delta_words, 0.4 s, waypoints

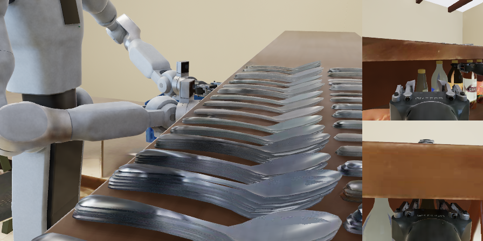R 225 247 790, 92 -8 -38, -38 0 -93, 37. L 153 264 1117, 65 -7 -76, -76 0 -65, 51. Camera 494, 0 31 95, 100 0 0

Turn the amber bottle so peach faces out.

R up 1 near 1 ccw 12 tipleft 1 close 37 L right 0 open 1
